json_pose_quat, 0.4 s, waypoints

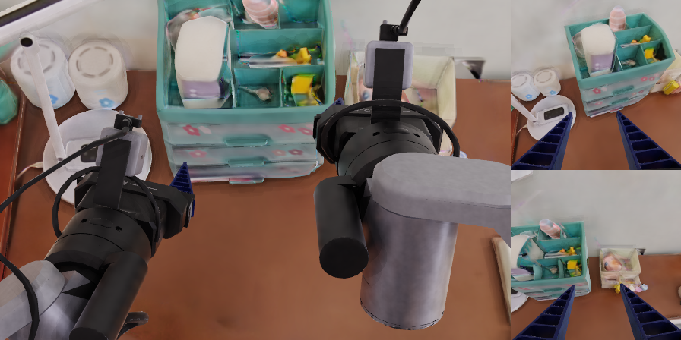R 569 -116 340, 81 -9 -58, -11 -99 0, 61. L 551 127 266, 83 -26 -49, -31 -95 -1, 59. Camera 190 40 1008, 42 -3 -91, -8 -100 0
{"right": {"position": [0.569, -0.116, 0.340], "rotation": [0.025, 0.887, -0.050, 0.459], "gripper": 0.061}, "left": {"position": [0.551, 0.127, 0.266], "rotation": [0.075, 0.853, -0.137, 0.497], "gripper": 0.059}}

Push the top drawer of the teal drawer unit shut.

{"right": {"position": [0.568, -0.117, 0.345], "rotation": [0.023, 0.885, -0.048, 0.463], "gripper": 0.062}, "left": {"position": [0.549, 0.129, 0.277], "rotation": [0.079, 0.850, -0.138, 0.502], "gripper": 0.062}}
